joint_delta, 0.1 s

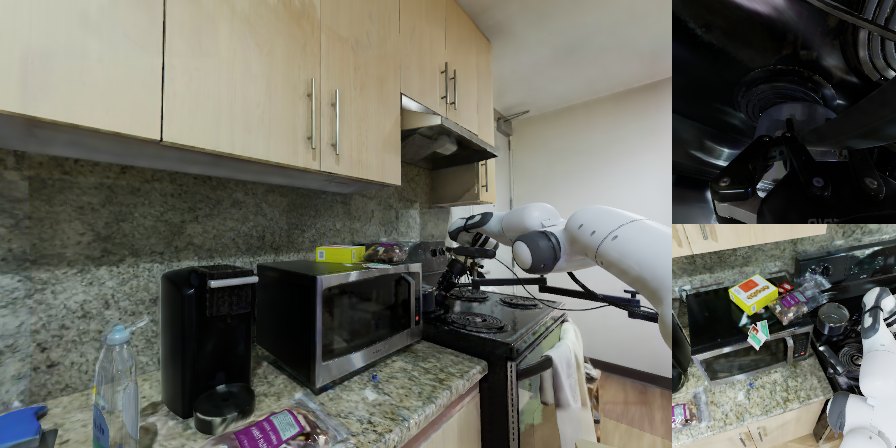R joints -60 60 -10 -43 44 106 -97, 486 -683 95, 54 13 -83, -35 93 -8, 39. Camera 327 539 353, 47 -88 4, -88 -47 0

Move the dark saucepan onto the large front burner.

R499506503507498501503461
